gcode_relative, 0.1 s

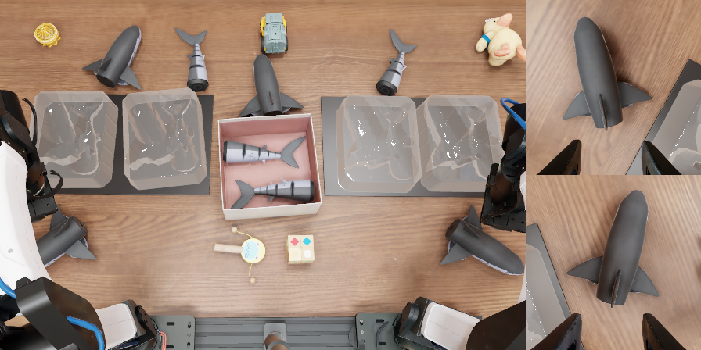R 189 -380 176, -14 -30 -94, -94 34 4, 37. L 207 410 183, -15 30 -94, 90 43 0, 38. Camera 28 38 907, 31 -2 -95, -1 -100 1

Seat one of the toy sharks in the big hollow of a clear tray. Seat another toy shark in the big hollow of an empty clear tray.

T1 G91 G1 X-2.0 Y1.1 Z-12.0 A0.1 B0.7 C-1.2 S38.1
T2 G91 G1 X-1.6 Y-1.1 Z-12.0 A-0.2 B0.7 C1.1 S37.9
